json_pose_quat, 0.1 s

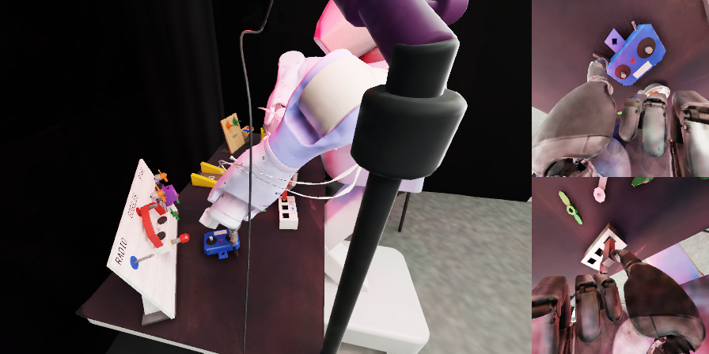R 267 133 111, 15 4 -99, 13 -99 -2, 17, tips -48 -76 197, -46 -102 197, -28 -75 101, -8 -76 93, 11 -84 84. L 430 331 56, 32 13 -94, 39 -92 1, 90, tips -61 45 196, -62 151 196, -28 79 96, -7 80 91, 13 87 82. Camera 236 816 597, 12 -82 -55, -99 -15 0
{"right": {"position": [0.267, 0.133, 0.111], "rotation": [0.017, -0.995, -0.064, -0.078], "gripper": 0.017, "thumb": [-0.048, -0.076, 0.197], "index": [-0.046, -0.102, 0.197], "middle": [-0.028, -0.075, 0.101], "ring": [-0.008, -0.076, 0.093], "little": [0.011, -0.084, 0.084]}, "left": {"position": [0.430, 0.331, 0.056], "rotation": [0.032, -0.965, -0.195, -0.172], "gripper": 0.090, "thumb": [-0.061, 0.045, 0.196], "index": [-0.062, 0.151, 0.196], "middle": [-0.028, 0.079, 0.096], "ring": [-0.007, 0.080, 0.091], "little": [0.013, 0.087, 0.082]}}

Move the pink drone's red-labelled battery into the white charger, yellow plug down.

{"right": {"position": [0.266, 0.134, 0.108], "rotation": [0.020, -0.995, -0.064, -0.077], "gripper": 0.010}, "left": {"gripper": 0.093}}
